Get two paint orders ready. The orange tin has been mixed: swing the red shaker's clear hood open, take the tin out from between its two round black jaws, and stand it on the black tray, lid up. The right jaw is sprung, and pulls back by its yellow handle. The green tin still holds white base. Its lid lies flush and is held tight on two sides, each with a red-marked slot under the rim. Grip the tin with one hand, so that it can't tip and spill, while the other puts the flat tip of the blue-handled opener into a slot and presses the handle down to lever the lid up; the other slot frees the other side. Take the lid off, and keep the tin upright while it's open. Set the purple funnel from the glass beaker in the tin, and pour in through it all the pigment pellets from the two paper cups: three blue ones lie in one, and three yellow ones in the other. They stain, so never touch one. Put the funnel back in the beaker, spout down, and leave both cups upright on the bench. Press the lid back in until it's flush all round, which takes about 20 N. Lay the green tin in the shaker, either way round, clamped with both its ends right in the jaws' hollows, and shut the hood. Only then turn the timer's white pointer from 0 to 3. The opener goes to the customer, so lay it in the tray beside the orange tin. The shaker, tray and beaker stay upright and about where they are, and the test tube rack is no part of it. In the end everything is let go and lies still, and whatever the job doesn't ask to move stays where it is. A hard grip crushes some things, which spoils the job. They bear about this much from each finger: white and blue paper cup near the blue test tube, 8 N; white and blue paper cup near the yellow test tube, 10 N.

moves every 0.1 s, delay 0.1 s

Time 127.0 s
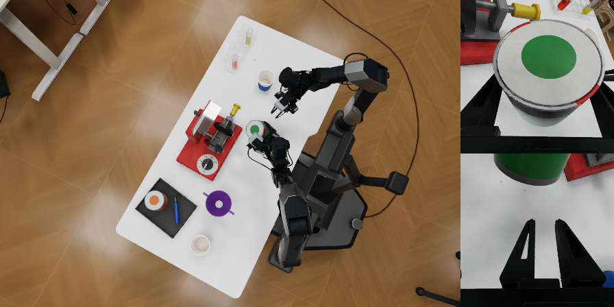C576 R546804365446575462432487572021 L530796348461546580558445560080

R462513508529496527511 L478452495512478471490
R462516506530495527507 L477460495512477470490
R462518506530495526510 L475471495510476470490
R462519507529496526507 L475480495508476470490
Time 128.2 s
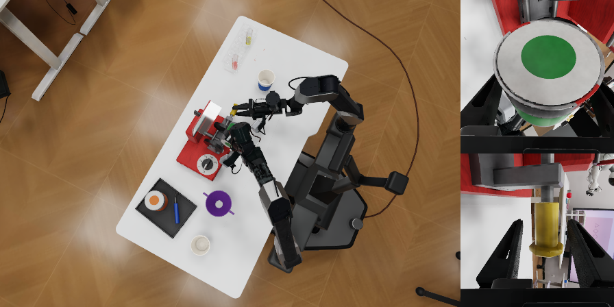C576 R505817373404526502474404514044 L504799340473583549425450543080

R494500502500500500488 L497483504505500502490
R498500501500500500488 L497482504505500502490
R499499501500500501481 L497483504505499502490
R500499501500500501487 L497485504505499502490
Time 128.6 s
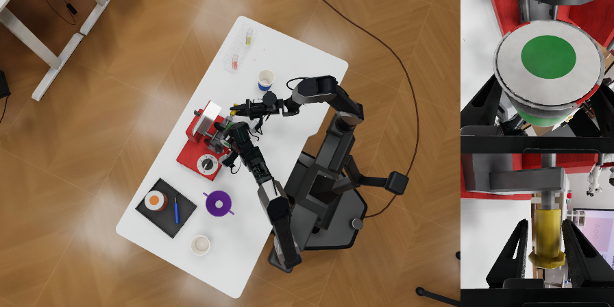C576 R504817373404527502474404514031 L504798340473583550425450543080

R500499501501500500481 L498487503505500502490
R500500501501500500486 L499490502503500502490
R500500501500500500486 L500495500
R500500501500500500486
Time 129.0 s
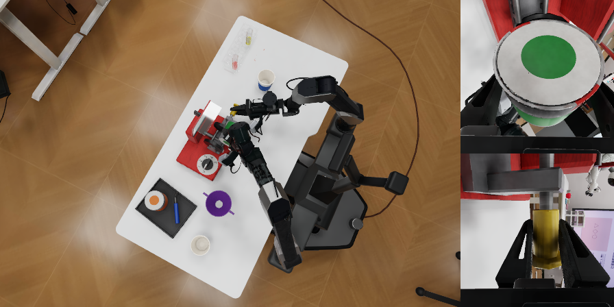C576 R504817373403526502475404514024 L504795341471580553426446541080

R504500507
R508500514
R511501519
R513500523
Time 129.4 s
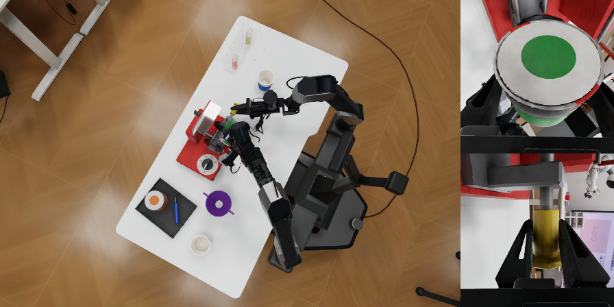C576 R505817375403525500475404513024 L504795341471580553426446541080

R514500524
R514500525
R510500518
R506500511
